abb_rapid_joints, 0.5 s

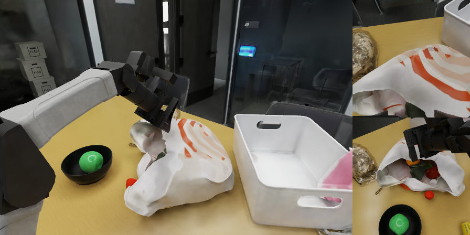R joints 5 113 123 -54 8 15, 500 29 199, 72 -8 -69, -19 -98 -9, 74. Camera 72 -319 510, 74 49 -46, 54 -84 -2
MoveAbsJ [4.7,113.4,123.0,-53.9,7.9,14.7], vmax, fine, tool0;
g_MoveTo 74.0;

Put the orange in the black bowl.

MoveAbsJ [2.2,118.9,129.6,-58.8,5.4,12.9], vmax, fine, tool0;
